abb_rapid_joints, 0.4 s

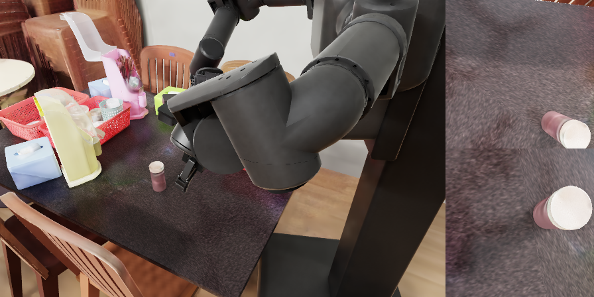R joints 97 -145 -69 -107 -132 28 -54, 366 -58 126, 18 11 -98, 44 -90 -2, 73. L joints 91 116 64 -132 122 25 56, 331 167 182, 32 -11 -94, -34 -94 0, 96. Camera 169 759 700, 12 -81 -57, -99 -14 0
T_ROB_R: MoveAbsJ [97.4,-144.9,-68.8,-107.3,-131.7,27.5,-54.0], vmax, fine, tool0;
T_ROB_R: g_MoveTo 72.7;
T_ROB_L: MoveAbsJ [90.9,115.7,64.2,-132.4,121.7,24.6,55.9], vmax, fine, tool0;
T_ROB_L: g_MoveTo 95.7;

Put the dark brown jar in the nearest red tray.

T_ROB_R: MoveAbsJ [96.3,-151.2,-70.0,-98.5,-129.8,29.7,-49.8], vmax, fine, tool0;
T_ROB_R: g_MoveTo 66.3;
T_ROB_L: g_MoveTo 96.3;
